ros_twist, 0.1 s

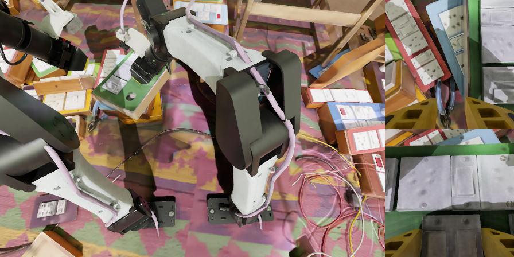R 426 139 171, 30 56 -78, 88 -48 -1, 53. L 406 300 229, 42 -25 -87, -48 -88 2, 24. Camera 40 8 564, 41 -4 -91, -5 -100 2

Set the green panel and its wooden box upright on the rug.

right_twist: {linear: {x: 0.020, y: 0.018, z: 0.110}, angular: {x: 0.09, y: -0.12, z: 0.01}}
right_gripper: {position: 0.012}
left_twist: {linear: {x: 0.000, y: 0.000, z: 0.000}, angular: {x: 0.00, y: 0.00, z: 0.00}}
left_gripper: {position: 0.024}
